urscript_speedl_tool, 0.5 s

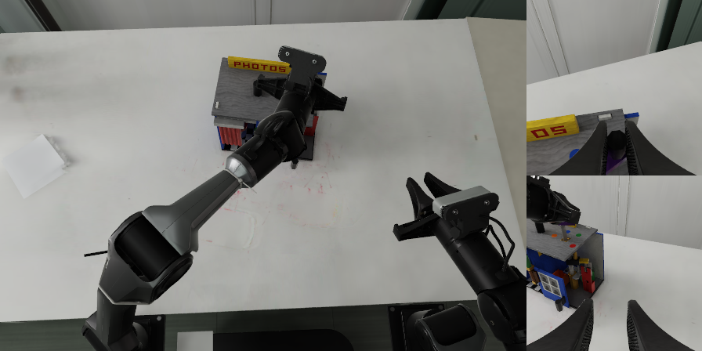R 262 653 227, -28 38 88, 95 1 30, 25. L 92 703 466, 26 50 83, 95 0 -30, 12. Camera 957, 1 94 35, 100 -1 0

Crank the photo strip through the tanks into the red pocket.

speedl(in_tool([0.000, 0.000, 0.000, 0.00, 0.00, 0.00]), a=5) # right
rq_move(191) # right
speedl(in_tool([-0.006, 0.005, -0.010, 0.00, 0.00, 0.00]), a=5) # left
rq_move(255) # left
